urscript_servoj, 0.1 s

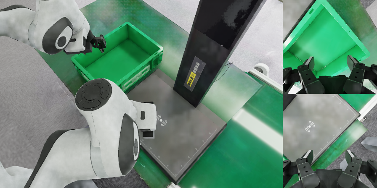R joints 15 -8 28 -132 -11 130 51, 399 80 265, 22 -8 -97, -71 -69 -10, 68. L joints 0 -7 23 -135 6 144 106, 507 464 266, 25 11 -96, -73 68 -11, 68. Camera 276 -66 871, 33 35 -88, 72 -70 0
servoj([0.2685, -0.1444, 0.4859, -2.3093, -0.1895, 2.2770, 0.8931]) # right
rq_move(51) # right
servoj([-0.0040, -0.1299, 0.4013, -2.3562, 0.0966, 2.5080, 1.8500]) # left
rq_move(51) # left

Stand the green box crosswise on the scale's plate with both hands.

servoj([0.2891, 0.0262, 0.5323, -2.1772, -0.3326, 2.2780, 0.9525]) # right
servoj([-0.0086, 0.0200, 0.4364, -2.2556, -0.0340, 2.5786, 2.0881]) # left
